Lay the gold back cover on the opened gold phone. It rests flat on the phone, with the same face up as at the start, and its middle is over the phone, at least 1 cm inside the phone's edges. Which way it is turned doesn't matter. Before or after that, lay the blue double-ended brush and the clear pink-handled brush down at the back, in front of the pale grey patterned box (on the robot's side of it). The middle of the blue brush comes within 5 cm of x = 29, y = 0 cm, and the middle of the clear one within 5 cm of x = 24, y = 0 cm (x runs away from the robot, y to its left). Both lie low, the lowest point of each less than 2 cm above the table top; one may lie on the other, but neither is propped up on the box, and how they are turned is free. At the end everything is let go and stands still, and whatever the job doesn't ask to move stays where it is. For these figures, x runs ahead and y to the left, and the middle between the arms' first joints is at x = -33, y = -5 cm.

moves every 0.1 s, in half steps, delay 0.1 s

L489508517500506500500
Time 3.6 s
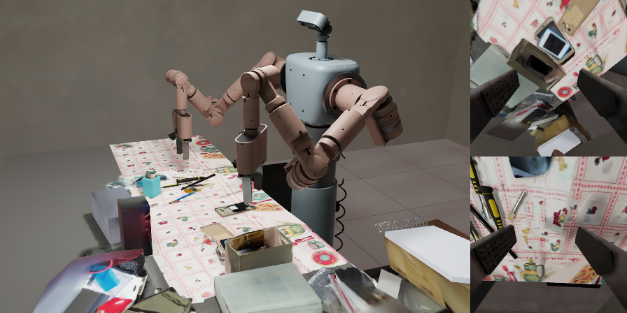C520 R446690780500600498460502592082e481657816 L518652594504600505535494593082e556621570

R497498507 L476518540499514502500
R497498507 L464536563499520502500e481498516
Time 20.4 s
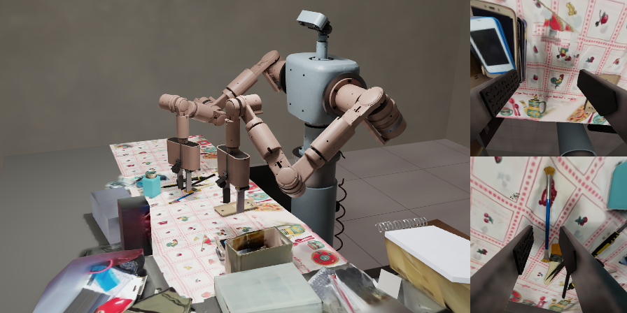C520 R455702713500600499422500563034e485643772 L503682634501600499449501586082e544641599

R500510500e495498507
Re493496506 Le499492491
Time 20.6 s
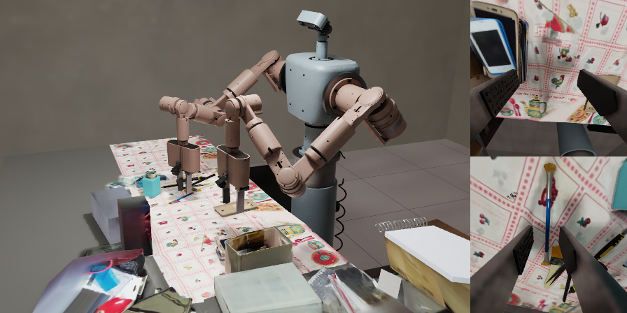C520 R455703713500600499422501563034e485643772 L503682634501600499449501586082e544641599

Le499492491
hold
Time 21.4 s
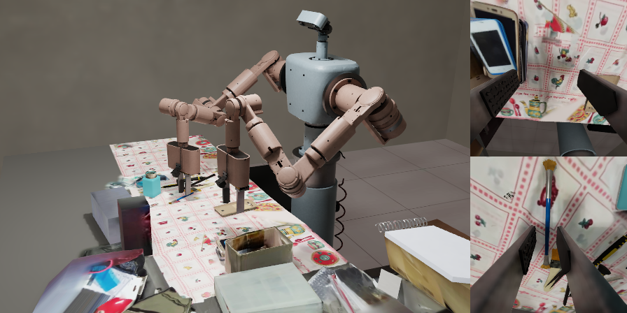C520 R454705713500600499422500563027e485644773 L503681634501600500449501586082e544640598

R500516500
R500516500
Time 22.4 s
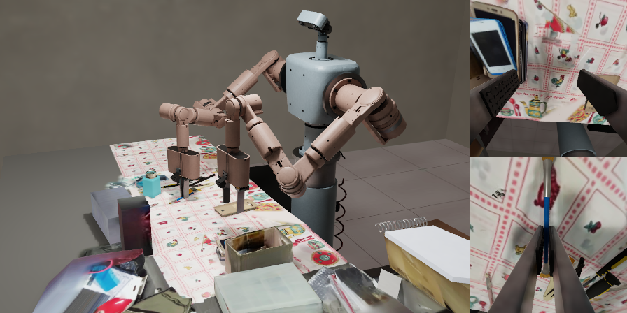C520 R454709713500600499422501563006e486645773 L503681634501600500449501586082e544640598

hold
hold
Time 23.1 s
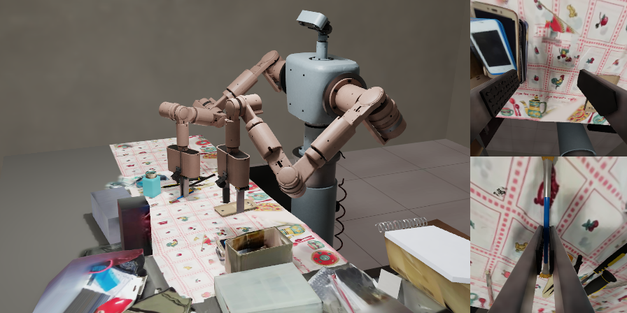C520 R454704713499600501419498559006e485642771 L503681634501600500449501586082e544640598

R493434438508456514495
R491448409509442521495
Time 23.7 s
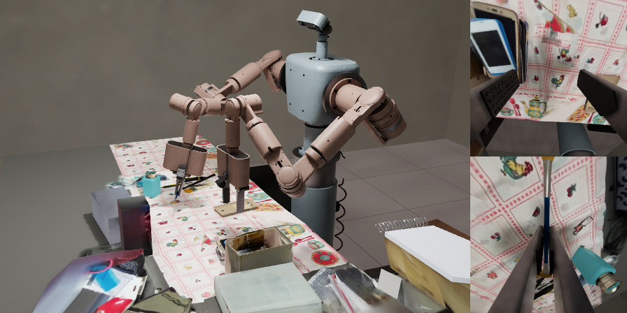C520 R450695684472596498404472492006e491627754 L503681634501600500449501586082e544640598

R481516390491420529495
R479528409488430526495
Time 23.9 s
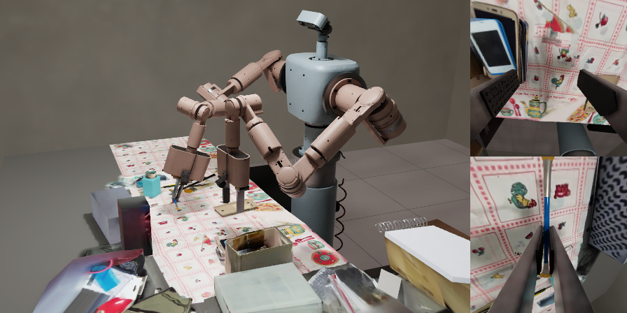C520 R448696672464592485415461464006e493628753 L503681634501600500449501586082e544640598

R479534424488438521495
R479536447490452515495
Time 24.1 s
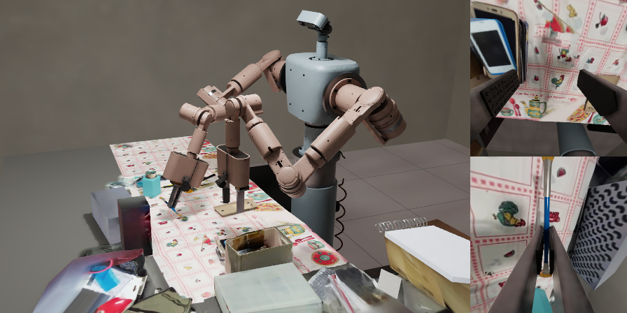C520 R446699663462588471431452446006e492632756 L503681634501600500449501586082e544640598

R483536466490468509495
R487528482494484504495
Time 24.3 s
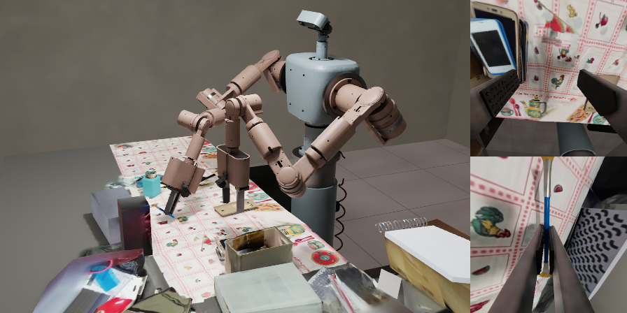C520 R444704658463585462441447439006e492635758 L503681634501600500449501586082e544640598

R490520492e500492496
R496510494e500488494
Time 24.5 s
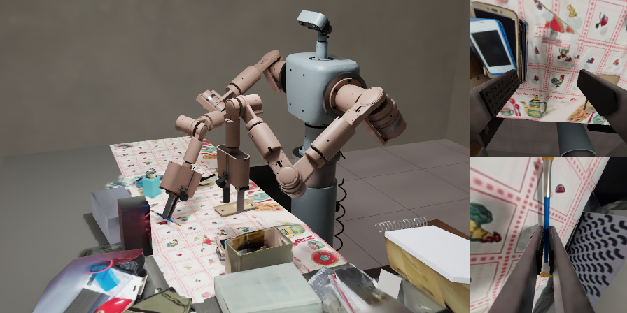C520 R442706659463585462441447439006e491635758 L503681634501600500449501586082e544640598

hold
hold
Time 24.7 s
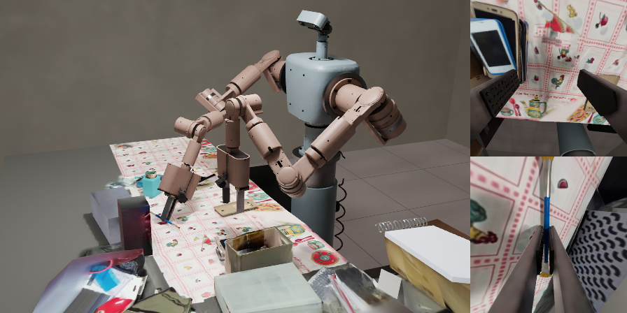C520 R442706658463585462441447439006e491634758 L503681634501600500449501586082e544640598

hold
hold
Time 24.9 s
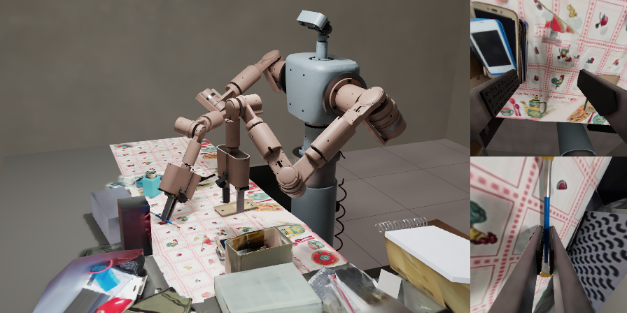C520 R442706658463585462441447439006e491634758 L503681634501600500449501586082e544640598

R500498500500500500514
R500496500500500500510
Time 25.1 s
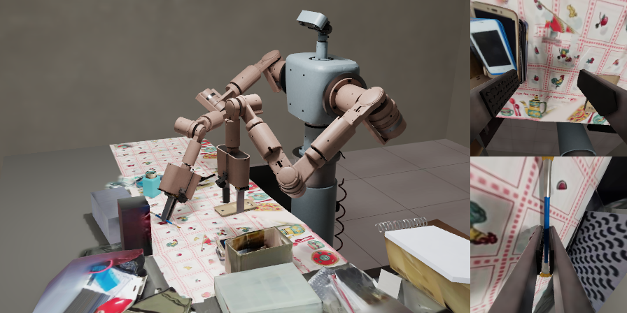C520 R442706658463585462441447439016e491634758 L503681634501600500449501586082e544640598

R512482513
R526468527
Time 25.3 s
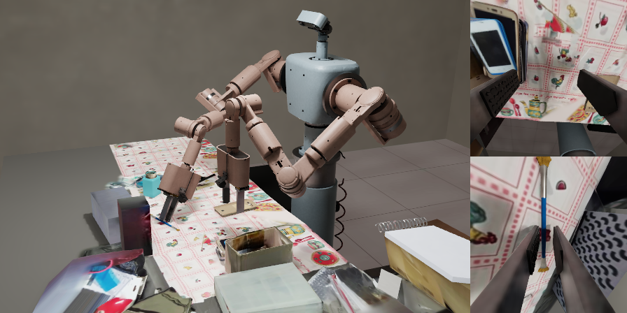C520 R445703659463585461441447439017e490635760 L503681634501600500449501586082e544640598

R549460550503506499500
R561460576505512498500
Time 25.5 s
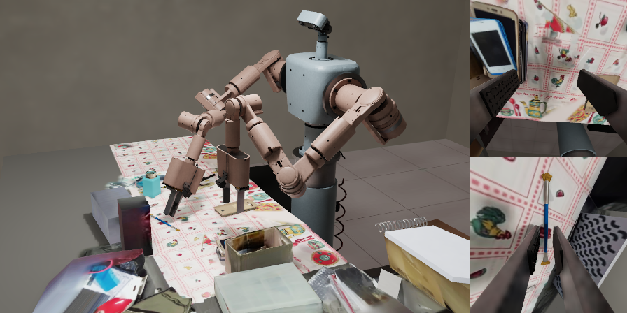C520 R449699663463585463439448441017e488637764 L503681634501600500449501586082e544640598

R572466587507530492516
R576474594511552487516
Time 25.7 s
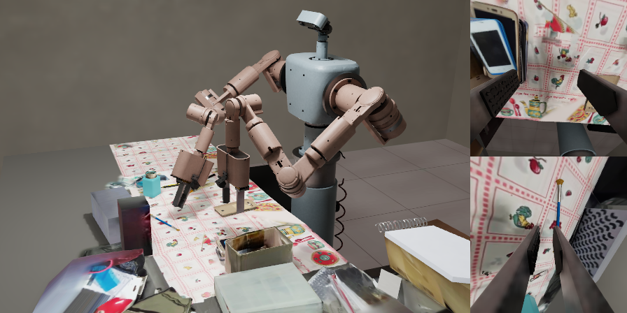C520 R458696676462588473426453451030e487639766 L503681634501600500449501586082e544640598

R581480592513564483505
R586482590510572478500
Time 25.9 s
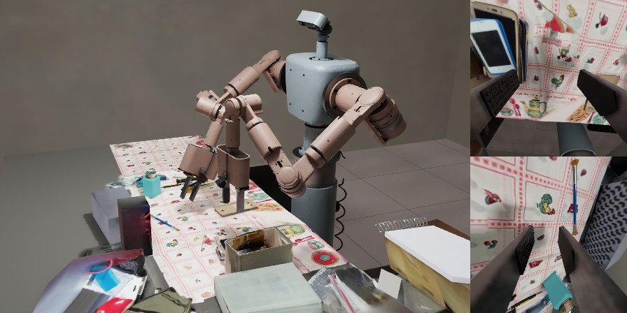C520 R464694684462591484416458465032e489640764 L503681634501600500449501586082e544640598

R589488589506580472500
R588494590502586471500
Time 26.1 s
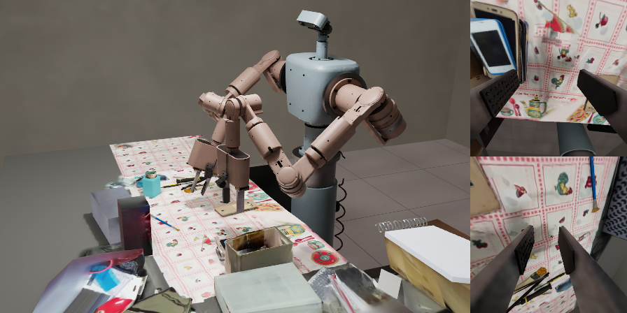C520 R475692697470596500405470501032e494642761 L503681634501600500449501586082e544640598

R588500590496584471500e517532506
R589506589492584471500e514548526
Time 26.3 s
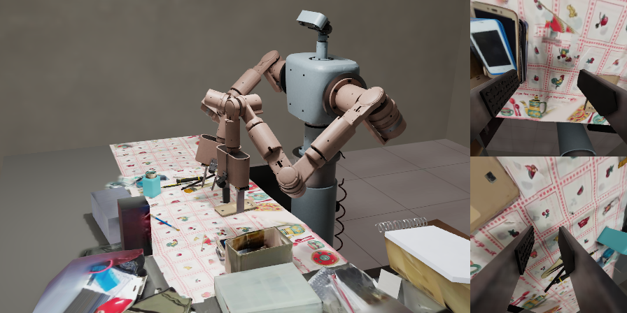C520 R484692703479598504406479526032e495644761 L503681634501600500449501586082e544640598

R580514588491576473500
R576520582488570476500
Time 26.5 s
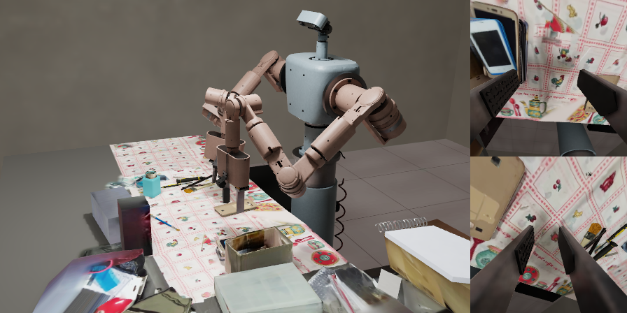C520 R492693712490599505417489554032e498651765 L503681634501600500449501586082e544640598

R558530562489558483500
R543538546490546488500e518554556
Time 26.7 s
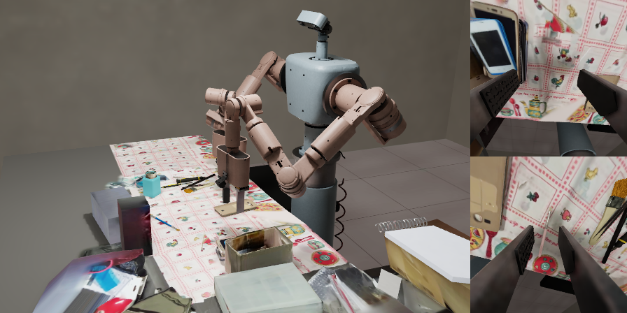C520 R499696720499600501434498575032e502660771 L503681634501600500449501586082e544640598

R523536524494524493500e495528547
R503534510
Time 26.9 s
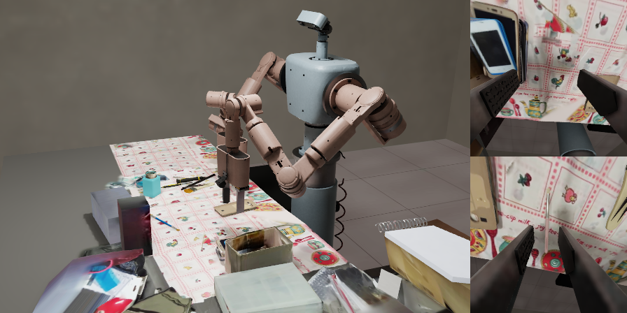C520 R501699723500600500439500579032e502662774 L503681634501600500449501586082e544640598

R499526504
R501520503
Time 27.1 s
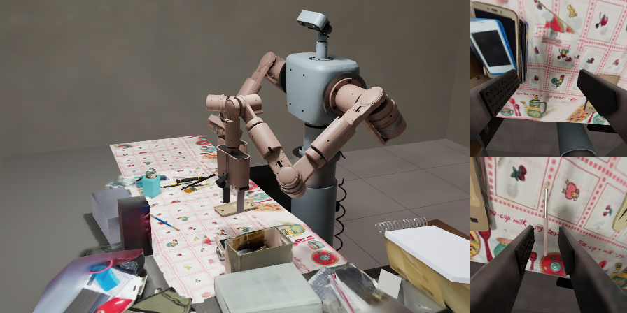C520 R501702722500600499439501579032e502663776 L503681634501600500449501586082e544640598

R500510500e485496512
Re484492509
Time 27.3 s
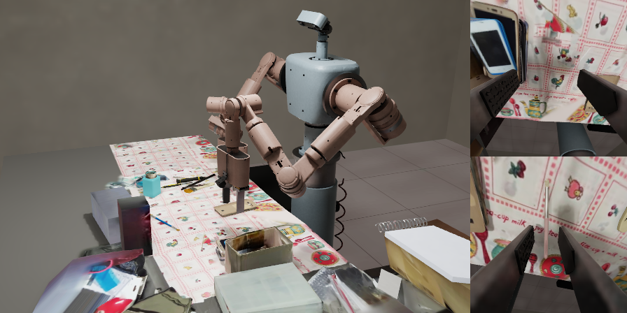C520 R501703722501600499439501579032e501663777 L503681634501600500449501586082e544640598

hold
hold
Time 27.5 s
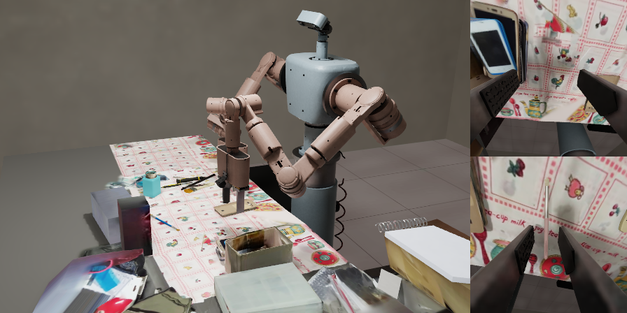C520 R501703722500600499439501579032e500663778 L503681634501600500449501586082e544640598

hold
hold
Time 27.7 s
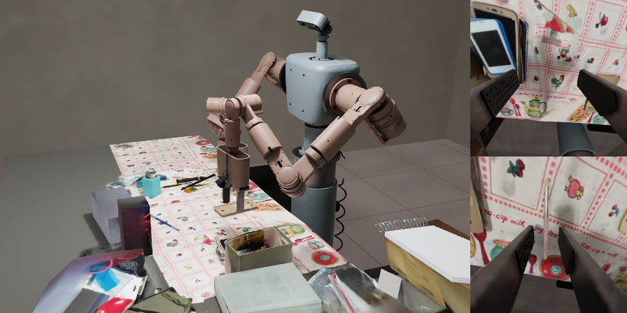C520 R501703722500600499439501579032e500663778 L503681634501600500449501586082e544640598

hold
R500506500500500500492
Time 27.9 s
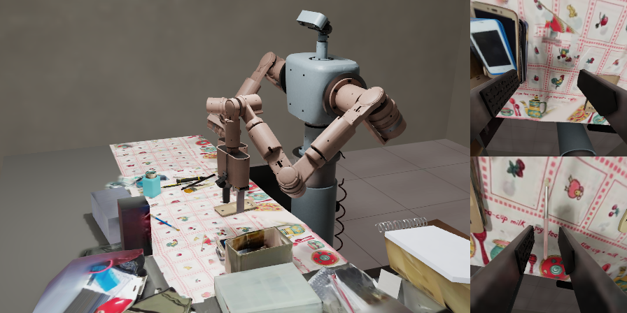C520 R501703722500600499439501579032e500663778 L503681634501600500449501586082e544640598

R501514498500500500492
R501518498
